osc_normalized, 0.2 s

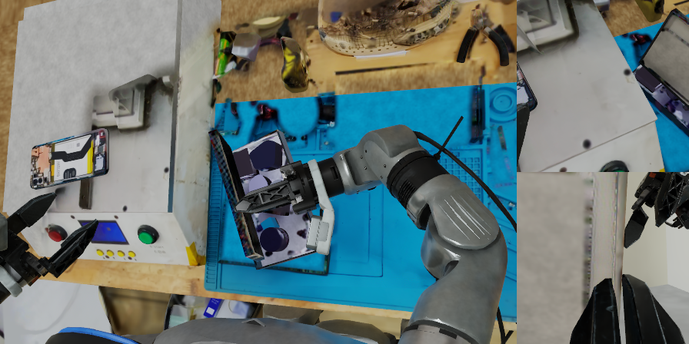R 180 93 132, -36 89 29, 8 -28 96, 3. L 159 280 240, 73 -33 -59, -37 -93 6, 82. Camera 156 -196 708, 11 42 -90, 6 -91 -42

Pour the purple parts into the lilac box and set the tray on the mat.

[0.019, -0.047, 0.013, 0.000, -0.005, -0.003, 1.00, 0.000, 0.000, 0.000, 0.000, 0.000, 0.000, -1.00]
